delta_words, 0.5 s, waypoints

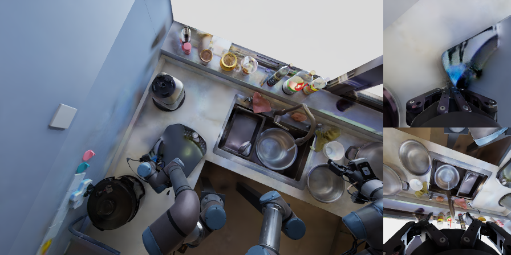R 661 844 -56, 4 88 48, -99 -2 13, 87. L -269 1333 -115, 0 100 -1, 91 0 42, 0. Camera 1358, -1 99 12, 100 1 0

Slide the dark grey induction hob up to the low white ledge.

R open 1 L right 3 up 9 away 30 tipaway 1 cw 2 open 1
